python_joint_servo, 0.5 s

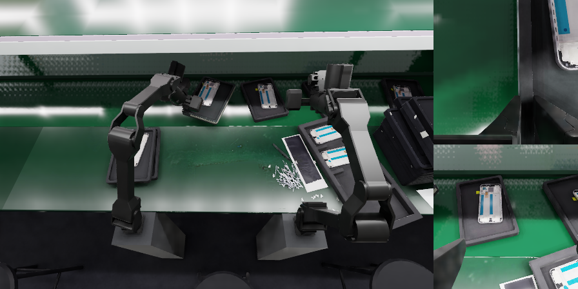R joints 0 71 74 -43 1 0, 359 -304 276, 77 -1 -64, -1 -100 1, 86. L joints -16 126 105 -44 2 5, 504 150 73, 39 -16 -91, -37 -93 0, 8. Camera -154 -19 838, 51 3 -86, 1 -100 -3
right.servo_j([0.006, 1.234, 1.291, -0.746, 0.013, 0.003])
right.gripper.move(0.086)
left.servo_j([-0.282, 2.199, 1.841, -0.774, 0.042, 0.080])
left.gripper.move(0.008)

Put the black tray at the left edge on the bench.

left.servo_j([-0.557, 1.890, 1.421, -0.688, -0.055, -0.144])
left.gripper.move(0.000)
